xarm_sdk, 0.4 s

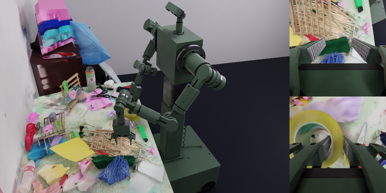R 371 -97 66, 32 5 -95, 16 -99 0, 31. L 528 307 151, -10 -24 -96, -92 39 0, 74. Base. Head 0 52. Camera 816 1442 1288, -29 -77 -56, -94 35 0
right.set_servo_cartesian([370.7, -96.8, 65.7, -179.8, -19.0, 9.0])
right.set_gripper_position(313)
left.set_servo_cartesian([527.8, 306.6, 151.2, -180.0, -15.4, -113.1])
left.set_gripper_position(740)
base.move(0.0, 0.0, 0.0)
head.move(0.0, 51.9)

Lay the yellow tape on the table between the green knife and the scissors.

right.set_servo_cartesian([371.0, -94.9, 44.7, -179.8, -19.0, 9.0])
right.set_gripper_position(0)
left.set_servo_cartesian([527.8, 306.6, 151.2, -180.1, -15.4, -113.0])
left.set_gripper_position(758)
base.move(0.3, -0.1, 0.0)
head.move(0.0, 51.8)
